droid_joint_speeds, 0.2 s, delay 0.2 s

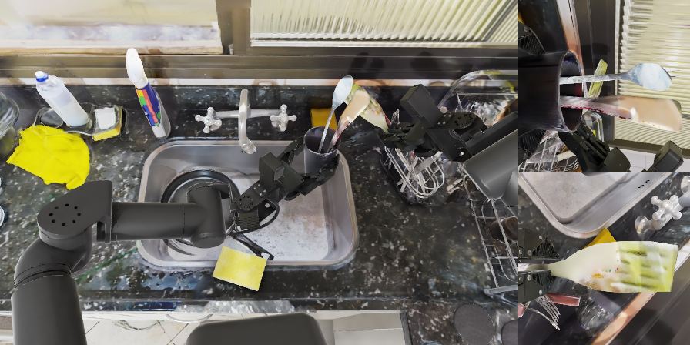R joints -86 -75 71 -107 -52 58 32, 566 -340 319, 53 29 -80, 71 -66 24, 13. L joints -83 25 -110 -104 79 -23 31, 515 -178 337, 64 -76 -2, -76 -64 11, 73. Camera 124 -2 1015, 44 -2 -90, -2 -100 1

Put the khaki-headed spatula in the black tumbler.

[-0.21, -0.01, -0.15, 0.08, -0.20, 0.04, 0.11, 1.00, 0.00, 0.00, 0.00, 0.00, 0.00, 0.00, 0.00, 0.53]
